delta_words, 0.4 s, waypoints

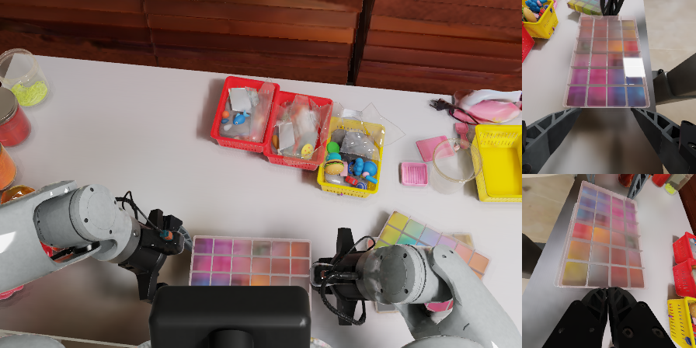R 92 985 327, -50 82 26, 3 -29 96, 0. L -127 983 338, 51 86 -1, -4 1 -100, 78. Camera 1059, 0 88 47, 100 0 0

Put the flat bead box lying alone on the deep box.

R left 2 down 17 near 14 tipnear 1 ccw 1 tipleft 2 L right 15 down 16 near 14 cw 1 tipright 2 open 1
